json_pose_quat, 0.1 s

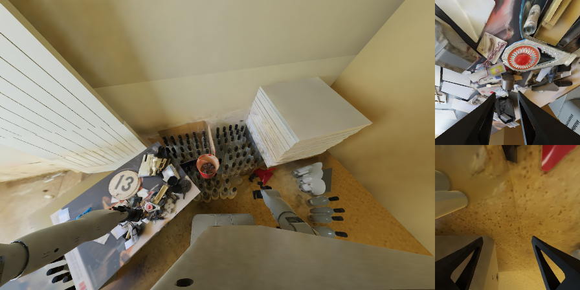R 323 -319 -153, 0 1 -100, 0 -100 -1, 89. L 176 575 59, -1 1 -100, -10 -99 -1, 38. Base. Camera 162 62 1002, 51 -1 -86, -1 -100 1
{"right": {"position": [0.323, -0.319, -0.153], "rotation": [0.003, -1.000, 0.000, 0.000], "gripper": 0.089}, "left": {"position": [0.176, 0.575, 0.059], "rotation": [0.006, -0.999, 0.052, 0.003], "gripper": 0.038}, "base": [0.000, 0.000, 0.000]}

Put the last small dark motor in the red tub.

{"left": {"position": [0.174, 0.574, 0.044], "rotation": [0.006, -0.997, 0.071, 0.005], "gripper": 0.039}}
